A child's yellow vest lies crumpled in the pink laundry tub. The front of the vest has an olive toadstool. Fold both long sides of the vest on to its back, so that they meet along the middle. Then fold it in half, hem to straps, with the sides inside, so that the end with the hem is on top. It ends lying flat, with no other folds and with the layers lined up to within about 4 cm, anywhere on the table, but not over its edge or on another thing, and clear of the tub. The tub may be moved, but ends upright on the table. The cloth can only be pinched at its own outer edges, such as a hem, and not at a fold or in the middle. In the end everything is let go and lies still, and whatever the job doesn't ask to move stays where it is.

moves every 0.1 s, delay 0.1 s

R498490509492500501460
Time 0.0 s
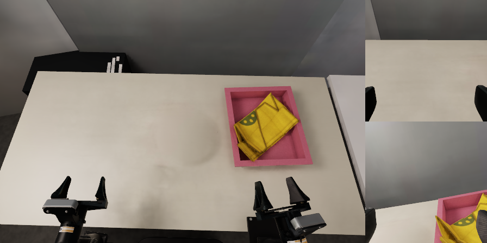C565 R564657280483497599594530517100 L426675285502523597600499498100

R495479518485500502460
R495473526480500503460
R496474530479501504467
R500486536478503504479
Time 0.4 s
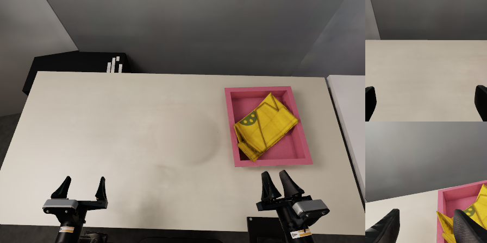C565 R562651287483516597593535510039 L426675285502523597600499498100

R503496540478504504493
R506505542479505503500
R507510542480505502500
R506509532486504501500
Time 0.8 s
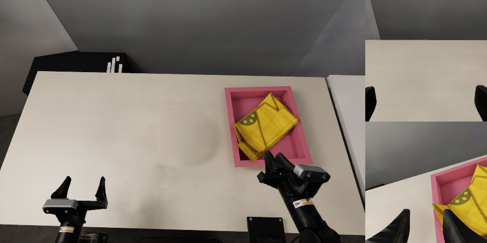C565 R564652300487539591592540496033 L426675285502523597600499498100

R508513530488505501500
R510517531489506500500
R512520535488507500500
R513519538489508500500
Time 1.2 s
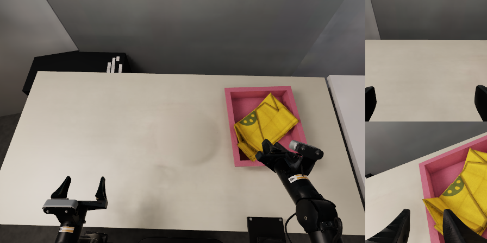C565 R566659309491554584590540484033 L426675285502523597600499498100

R514518539489508499500
R514517540490508499500
R513516540490509499500
R513516540490509499500
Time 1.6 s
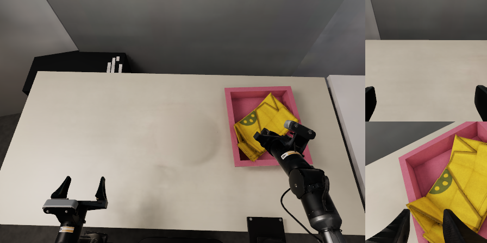C565 R571667323499567574587536468033 L426675285502523597600499498100

R512516539489510499500
R511517538489510498500
R511518538489510498500
R510518536489510498500
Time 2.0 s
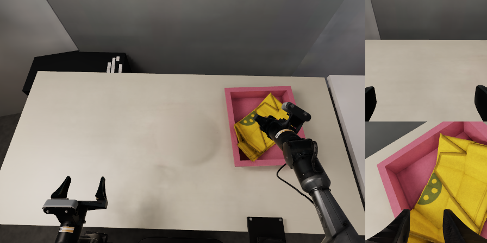C565 R575673334507575566583532455033 L426675285502523597600499498100

R510519535489510497500
R511521535489511496500
R510520532490511496500
R511521531490512496500
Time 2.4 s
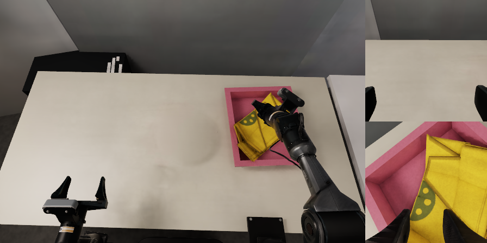C565 R578682347518583552577522440033 L426675285502523597600499498100

R512522531490512496500
R511520527491511496500
R511521524491512495500
R511520521492512495500
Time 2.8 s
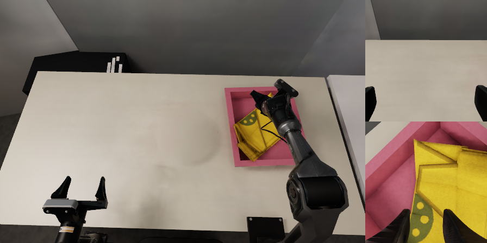C565 R582690356527588540569512428033 L426675285502523597600499498100

R510518519493512494500
R508511511496508496500
R507508509496507496500
R506506509497506496500
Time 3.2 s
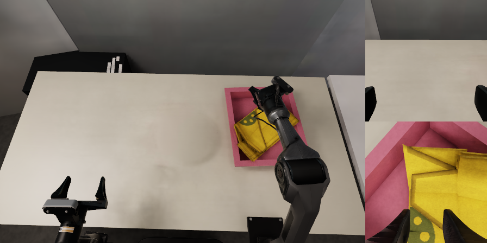C565 R583695360533589533562506422033 L426675285502523597600499498100

R506506509497506496500
R505507507497505497500
R505505506497504497500
R505504505497504497500
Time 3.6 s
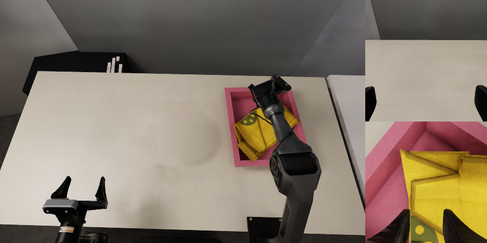C565 R585698363536589528558502419033 L426675285502523597600499498100

R505504505498504497500
R504504505498504497500
R503502504498503497500
R502500502499502498500
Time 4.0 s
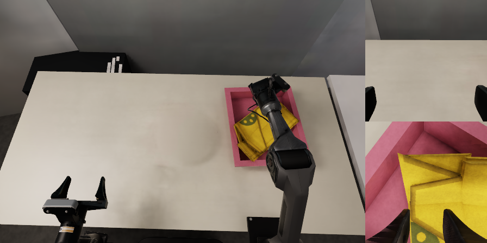C565 R586700365539589525555499416033 L426675285502523597600499498100

R502498501
R502497501
R502497501
R502497501
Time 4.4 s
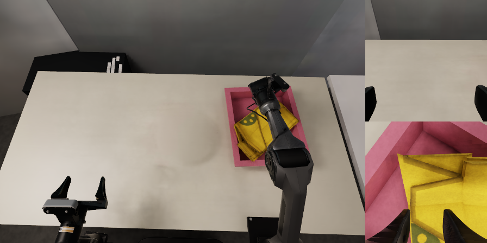C565 R586700365539589524554499416033 L426675285502523597600499498100

R502498500
hold
hold
hold
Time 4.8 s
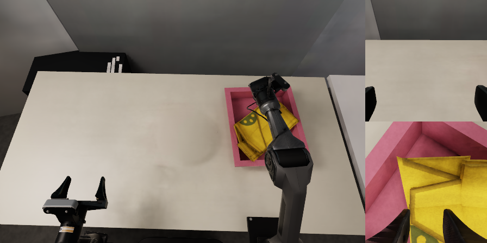C565 R586700365540588524554498416032 L426675285502523597600499498100

hold
R500503501
R500505503
R500507504500499501500
R500508505
R501508505501499502500
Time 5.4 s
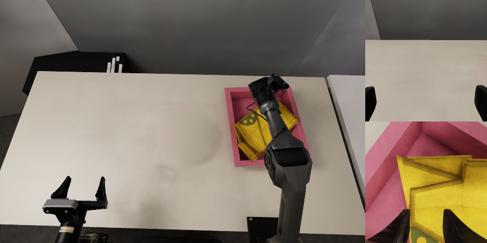C565 R586702365540589523554497416032 L426675285502523597600499498100

R502508506
R502509507501499503500
R502509507501499503500
R501507506501499503500
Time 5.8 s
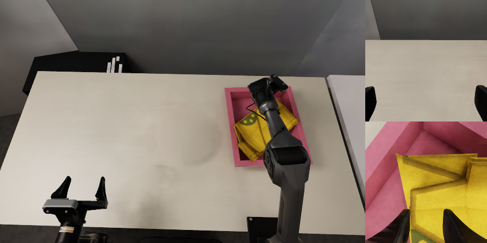C565 R586704366539589523554498416032 L426675285502523597600499498100

R501506506501498503500
R501507507501498503500
R502508507502498503500
R502508507502499503500
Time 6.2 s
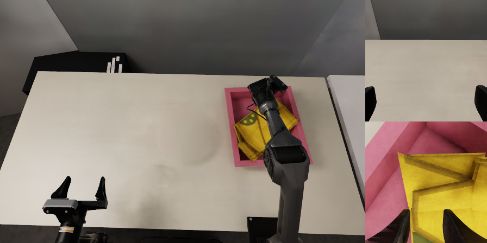C565 R587706367538590523555498417032 L426675285502523597600499498100

R502509507501499503500
R502510506501499503500
R502509507501499503500
R502508507501499503500
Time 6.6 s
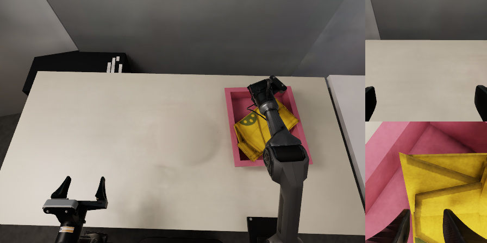C565 R587710369536590524555500417032 L426675285502523597600499498100

R501506506501499503500
R501506505501499502500
R501507504
R501507504
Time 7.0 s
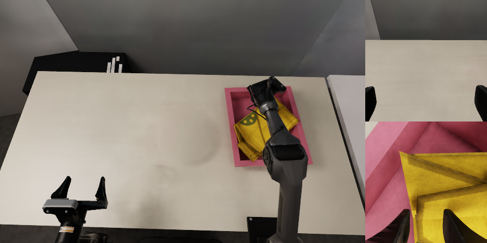C565 R587711369535591524556500417032 L426675285502523597600499498100

R501508503
R502509502
R502509501
R502511500
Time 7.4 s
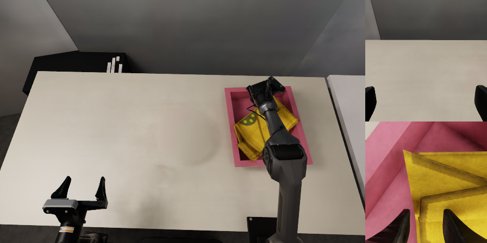C565 R587713370535590525557501418032 L426675285502523597600499498100

R502513500
R503512499
R503512499
R503513499
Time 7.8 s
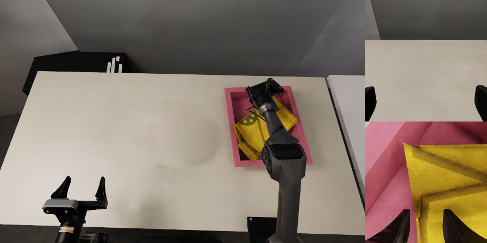C565 R586715370534591525556501417032 L426675285502523597600499498100

R503512499
R503513499
R503515499
R503515498
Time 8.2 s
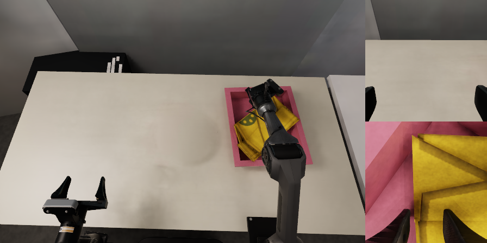C565 R587717371535590526557502418032 L426675285502523597600499498100

R503513497
R502511497
R502511496
R502512496
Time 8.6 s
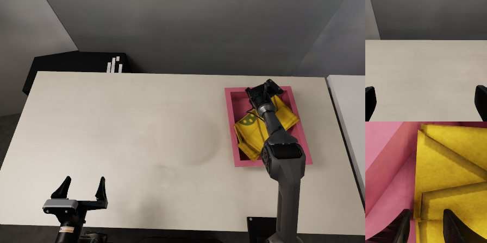C565 R587717371535590527557503418032 L426675285502523597600499498100

R502511496
R500500500500500500500
hold
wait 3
R500502498499500501468
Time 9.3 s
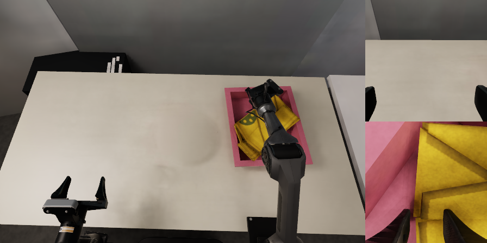C565 R587717371535590527557503418025 L426675285502523597600499498100

R501504497498501501468
R501504497498500501483
R501505497498501501488
R500503498499500501488
